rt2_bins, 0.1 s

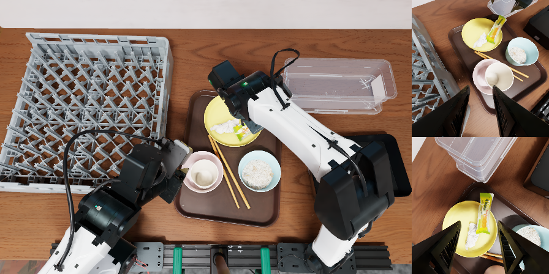R 375 -102 126, 33 -35 -88, -85 -52 -11, 62. L 211 103 151, 49 -42 -76, -59 -80 6, 37. Camera 63 34 791, 34 1 -94, 0 -100 -1

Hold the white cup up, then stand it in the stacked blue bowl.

0 131 122 119 127 130 127 79 134 123 121 127 127 128 153
